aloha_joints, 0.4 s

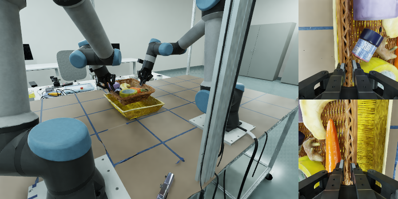R joints -180 -82 115 -123 -68 1, 488 -144 166, 0 37 -93, -1 -93 -37, 10. L joints -217 -77 113 -139 -108 -38, 489 83 163, -1 -37 -93, -1 -93 37, 10. Camera -343 355 440, 77 -52 -38, -56 -83 0
[-3.780, -1.336, 1.973, -2.433, -1.877, -0.663, 0.12, -3.137, -1.429, 2.007, -2.155, -1.194, 0.012, 0.12]

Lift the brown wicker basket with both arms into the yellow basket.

[-3.799, -1.283, 1.956, -2.481, -1.869, -0.684, 0.00, -3.173, -1.403, 2.029, -2.187, -1.199, -0.025, 0.00]
